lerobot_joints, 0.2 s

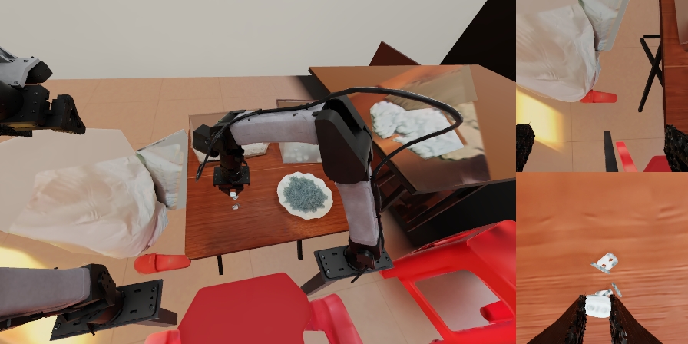R joints 51 122 95 -64 -1 57, 247 5 49, -3 -1 -100, -10 -99 1, 19. L joints 11 77 98 -85 7 11, 273 348 306, 44 -2 -90, -3 -100 1, 94. Camera -104 28 577, 62 -17 -77, -19 -98 7
{"right_j1.pos": 51.2, "right_j2.pos": 122.2, "right_j3.pos": 95.4, "right_j4.pos": -64.3, "right_j5.pos": -0.8, "right_j6.pos": 56.7, "right_grip.pos": 20, "left_j1.pos": 11.4, "left_j2.pos": 77.4, "left_j3.pos": 97.9, "left_j4.pos": -84.9, "left_j5.pos": 6.7, "left_j6.pos": 11.2, "left_grip.pos": 100}

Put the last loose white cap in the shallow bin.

{"right_j1.pos": 51.2, "right_j2.pos": 118.0, "right_j3.pos": 96.0, "right_j4.pos": -68.3, "right_j5.pos": -0.2, "right_j6.pos": 56.8, "right_grip.pos": 17, "left_j1.pos": 11.4, "left_j2.pos": 77.4, "left_j3.pos": 97.9, "left_j4.pos": -84.9, "left_j5.pos": 6.7, "left_j6.pos": 11.2, "left_grip.pos": 100}
